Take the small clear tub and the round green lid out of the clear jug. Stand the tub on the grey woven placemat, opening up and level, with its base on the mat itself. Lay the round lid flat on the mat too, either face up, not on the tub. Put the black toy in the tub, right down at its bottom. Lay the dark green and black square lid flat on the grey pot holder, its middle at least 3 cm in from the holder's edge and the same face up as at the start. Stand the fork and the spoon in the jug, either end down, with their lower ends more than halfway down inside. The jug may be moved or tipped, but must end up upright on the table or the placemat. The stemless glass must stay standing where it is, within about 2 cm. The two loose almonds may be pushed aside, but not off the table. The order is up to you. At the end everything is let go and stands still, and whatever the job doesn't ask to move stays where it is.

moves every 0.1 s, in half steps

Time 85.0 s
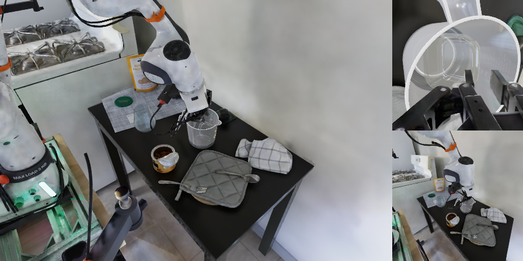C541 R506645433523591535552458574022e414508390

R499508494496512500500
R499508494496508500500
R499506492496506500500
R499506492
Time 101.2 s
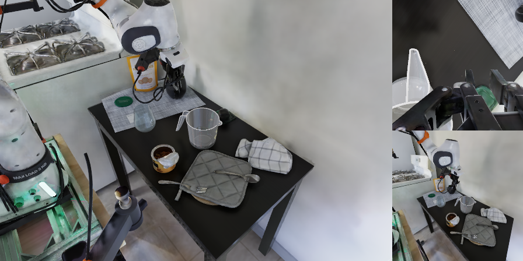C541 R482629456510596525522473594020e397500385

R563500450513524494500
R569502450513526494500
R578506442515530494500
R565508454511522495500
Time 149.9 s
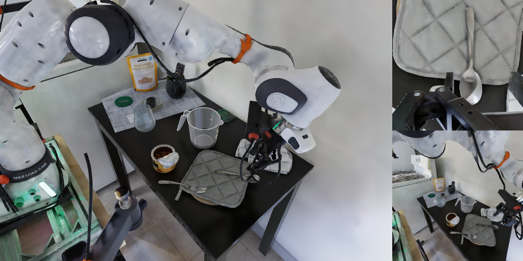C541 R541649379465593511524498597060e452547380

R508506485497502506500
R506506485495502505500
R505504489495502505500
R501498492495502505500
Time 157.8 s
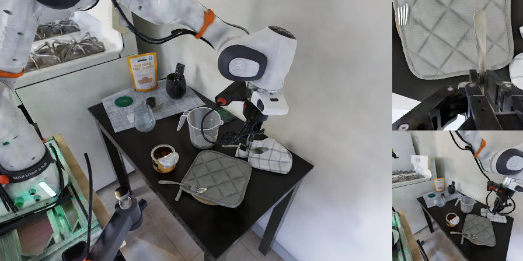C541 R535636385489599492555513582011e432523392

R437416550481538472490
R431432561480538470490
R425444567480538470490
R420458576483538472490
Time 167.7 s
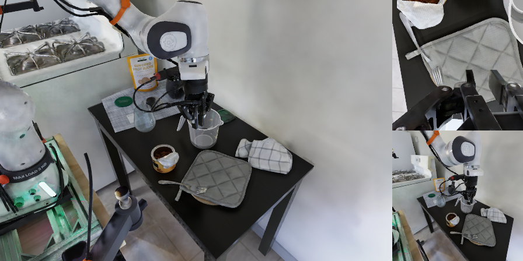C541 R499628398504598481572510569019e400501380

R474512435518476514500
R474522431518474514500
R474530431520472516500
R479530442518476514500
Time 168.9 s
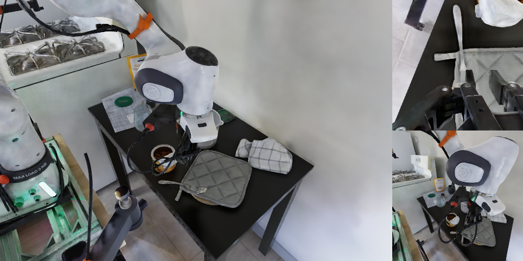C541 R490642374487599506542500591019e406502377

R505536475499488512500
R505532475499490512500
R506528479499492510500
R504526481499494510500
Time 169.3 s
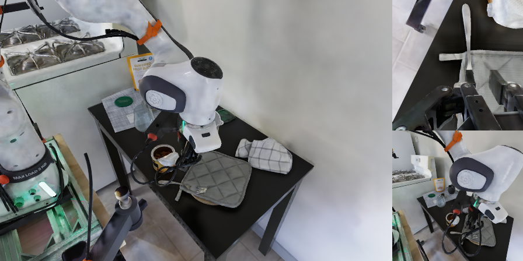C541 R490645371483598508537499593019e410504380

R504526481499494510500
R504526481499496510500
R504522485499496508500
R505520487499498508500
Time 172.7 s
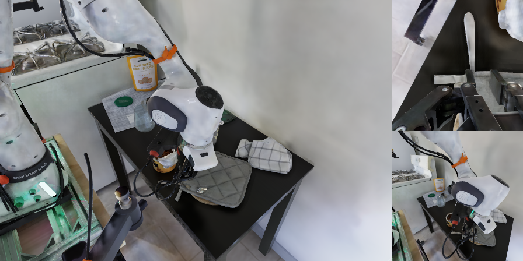C541 R485662374476597509536500593019e421512387

R501536488498494496500
R501534488498494496500
R501534488497496494500
R502534486495496495500
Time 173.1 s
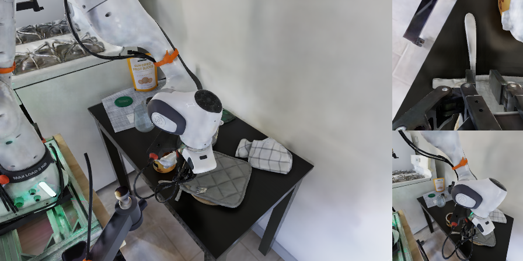C541 R484665374476597510536499593019e423513388

R502532486495496495500
R502528486495494495500
R502524486497494494500
R502520486498494496500
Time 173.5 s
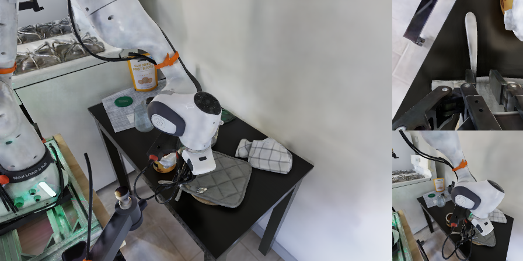C541 R484666374476597509536500593019e424514389

R504516485498496496500
R504516485498496496500
R504516485498496496500
R503514488498496496500
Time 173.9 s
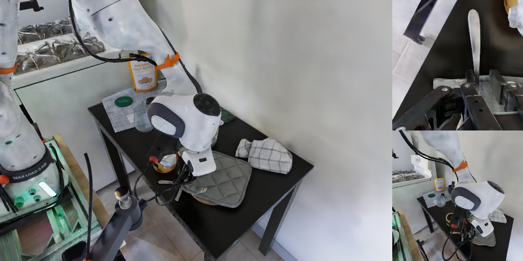C541 R484667373477597509535500594019e424515389

R501512490
R500506496
hold
hold
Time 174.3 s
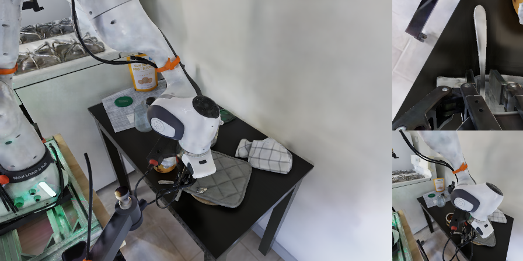C541 R484669372478597507534501594019e425516390

hold
hold
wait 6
R500496502500500500480
R500496502500500500480
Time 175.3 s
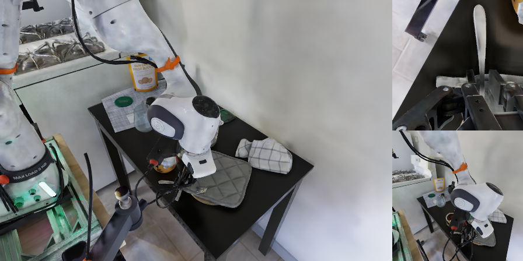C541 R485669372478597507534501594018e425516390

R498498500500500500482
R498498500500500500491
R498500500500500500494
R500500500500500500494
R500500500500500500494
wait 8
R500482500
R500464500
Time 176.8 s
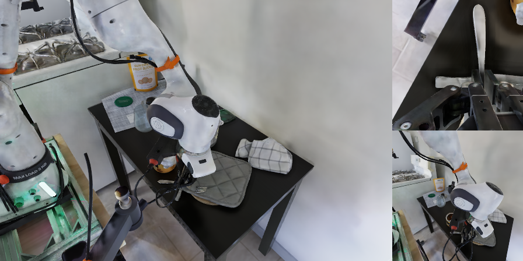C541 R485668372478597508534500594006e424514389

R505424507499494490494
R504388514496490482494
R503360526495486474494
R500346536498486468494
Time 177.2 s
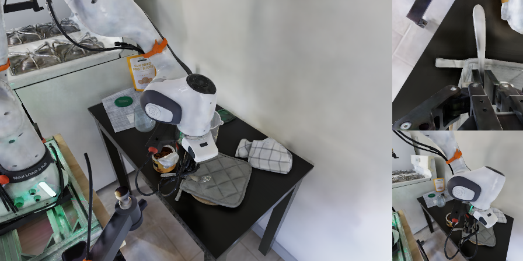C541 R488654373487599503527501596006e414507383

R499344544500484464494
R498346549502484462494
R506358566503484459494
R516370581503482457494
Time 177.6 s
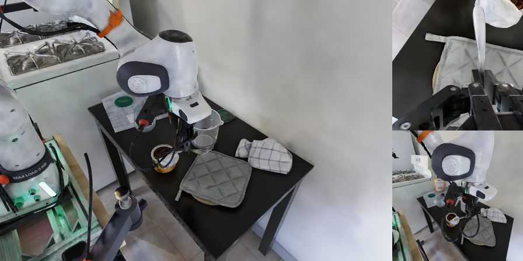C541 R491633380506600501517498598006e394498366

R523404590502484462494
R529436591498486466494
R534462581494488470494
R539482576493490473494
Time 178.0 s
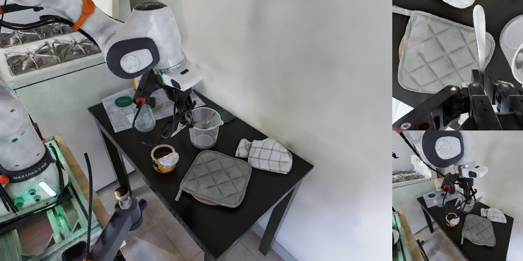C541 R494622394522597505509493599006e386497359

R545494573493490475494
R549502573491490475494
R553506572491490477494
R555508576489492477494
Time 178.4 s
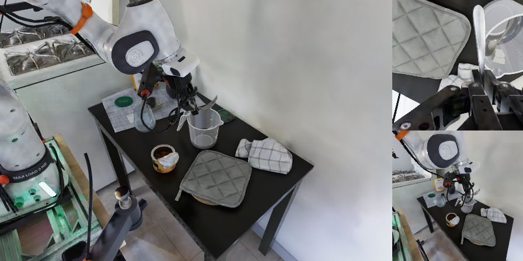C541 R499619409536593507500493600006e388497364

R559508572489492477494
R563508571489494477494
R564508567491494479494
R556510550492496483494
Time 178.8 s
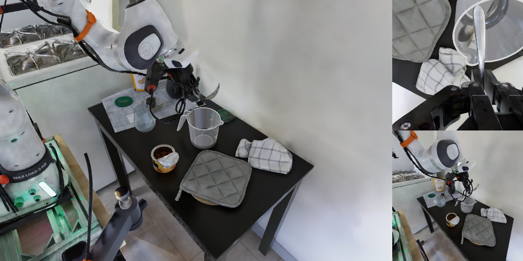C541 R503619420545589507495495600006e392498370

R553510542492496485494
R549510537492496487494
R546508529493498489494
R541508527495498491494
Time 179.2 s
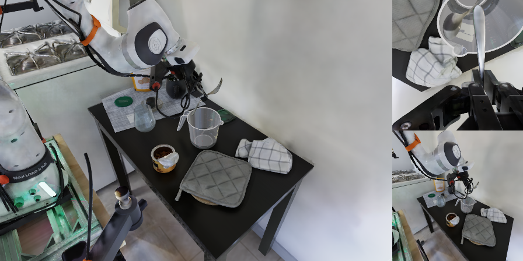C541 R507619426550586507492497600006e395499374

R539508524495498491494
R537510522495498491494
R534510514495500493494
R532510514495500495494
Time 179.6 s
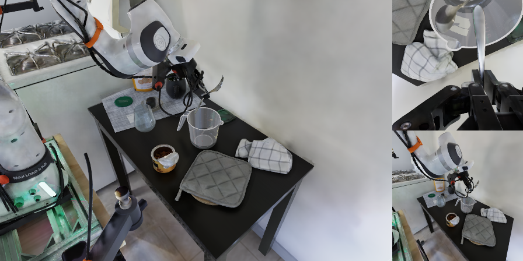C541 R508618429552585507491498600006e397499376

R532510516495500495494
R530508517495500495494
R530510517495500495494
R528510517495498495494
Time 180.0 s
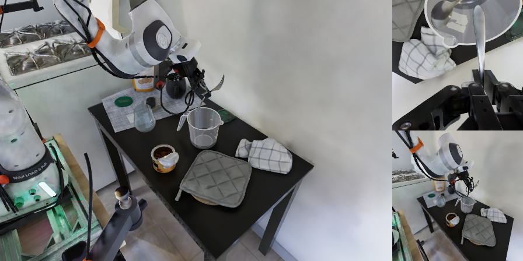C541 R510618430554584507490498599006e398500377

R526510513495500495494
R525510511495500495494
R523510509
R523510507
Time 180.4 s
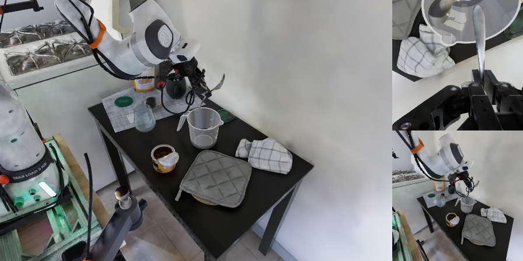C541 R510618431555584507490498599006e399500378

R523510505
R521510506
R519508506
R515506504
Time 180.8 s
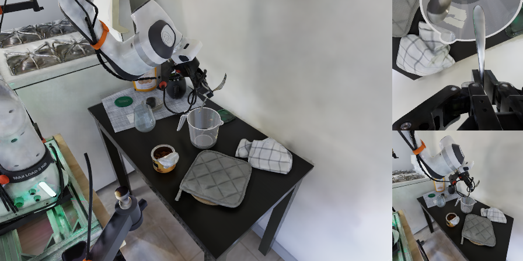C541 R512619432555583506490500599006e400500379

R508504501
R504500498
R500498496
R498496496
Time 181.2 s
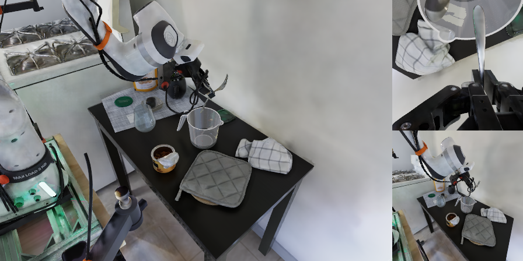C541 R513620432556583505490500599006e401501381

R497496494
R497496494
R496496496
R496496498
R496496498
R496496498
R496498498
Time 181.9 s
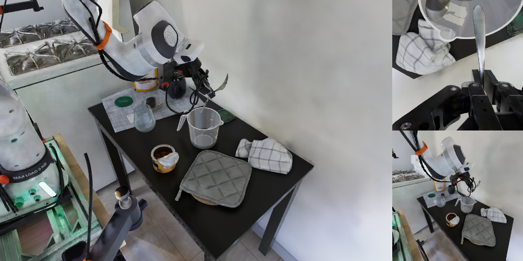C541 R513620432556583505490500599006e401501381

R496498496
R496500496
R496502496
R494502497
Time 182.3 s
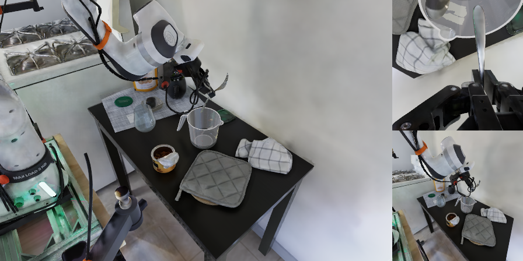C541 R513619432556583506490500599006e401501380

R496502496
R496502498
hold
hold
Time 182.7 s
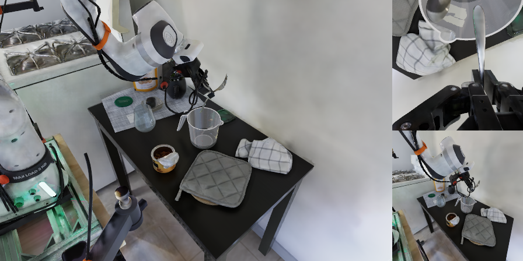C541 R513620432556583506490500599006e401501380

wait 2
R498522498
R492544499498500502494
R488566499
R488582503503502506494
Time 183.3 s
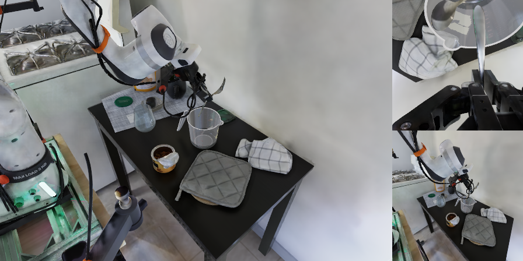C541 R510624430555583504489503599006e402501381

R491592507505502505494
R493594511505500505494
R500590514505500505494
R504582518507500505494
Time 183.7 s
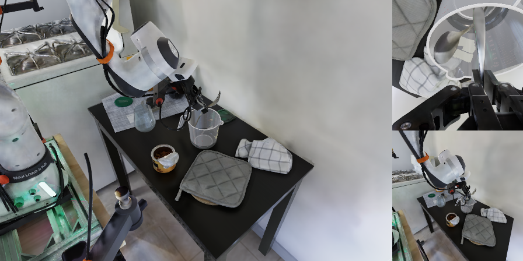C541 R507635429553584503490503599006e407504386

R511562521506500503494
R512552519506500501494
R512546519506500501494
R508544519506500501494
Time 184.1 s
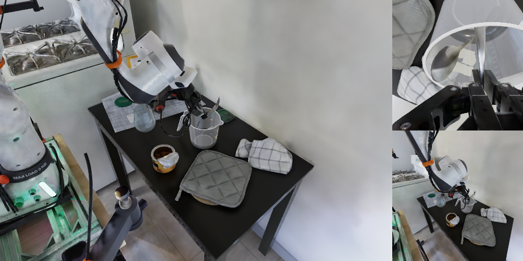C541 R507641429554584503490503599006e410507391

R508544519506500503494
R506540517506500503494
R506538517507500505494
R504538518507500505494
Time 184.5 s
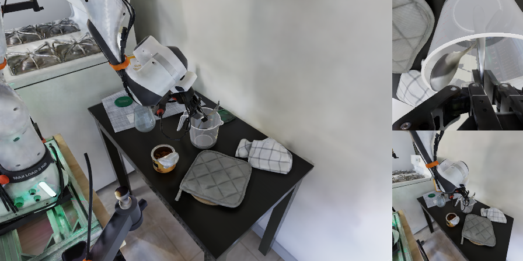C541 R507644429554584503490503599006e412509394

R502536518507500505494
R500538518507500505494
R500538518507500505494
R502532518507500505494
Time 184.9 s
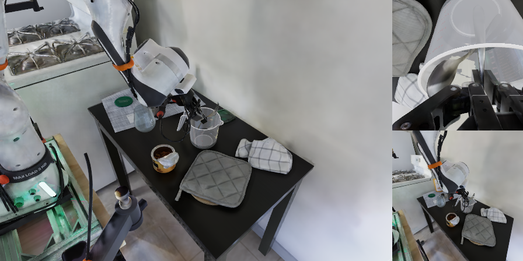C541 R507647430555584503490503599006e413510395

R504528514505500505494
R505524511505500505494
R503522512505500505494
R503520512505500505494
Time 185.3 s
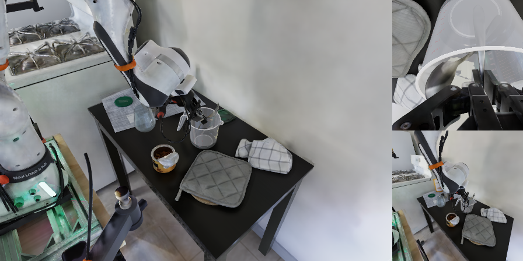C541 R507648430555584503490503599006e414511396

R503520512505500507494
R503520510505500505494
R501516508505500505494
R501510506
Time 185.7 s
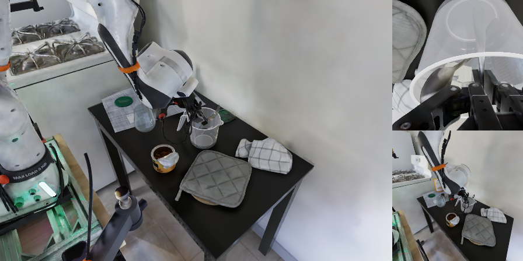C541 R507650431553585505490501599006e416512397

R500502504
hold
R498494500
R498496498
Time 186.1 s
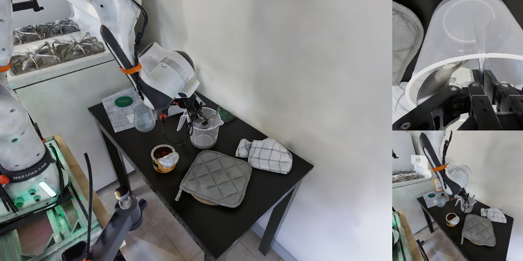C541 R508651431552585506489500599006e417513397

R498496498
R498496498
R498496498
R498496498
R498496498
R498496498
R498494498500500500519
R498494498500500500519
R496488496500500500519
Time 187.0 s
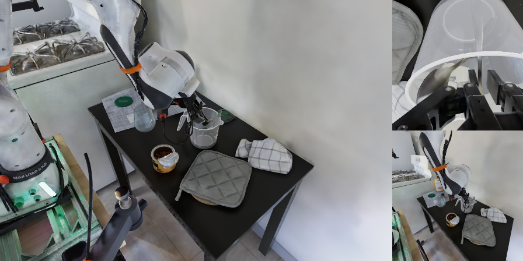C541 R508650432552585506489500599018e417513397

R494482497500500500510
R489464495
R483448496
R479436496
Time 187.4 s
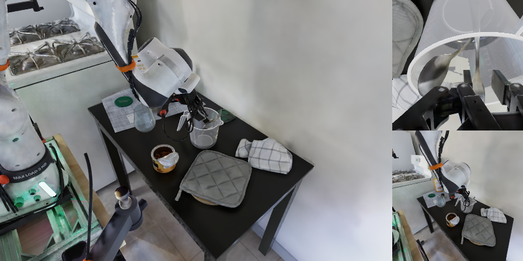C541 R508645432553585507490499599025e414510395

R473430493
R473430489496504504500
R474430483495508507500
R476432485496516515500
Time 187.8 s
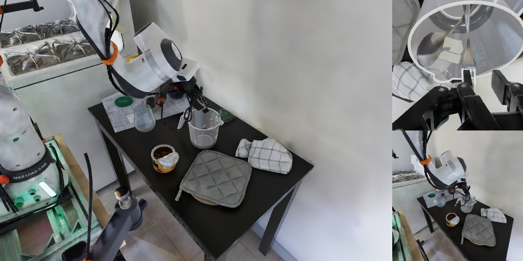C541 R508635433553585508491496600025e408505388

R477436489498520520500
R491454509500528530500
R506474532502532536500
R518496554502532538500
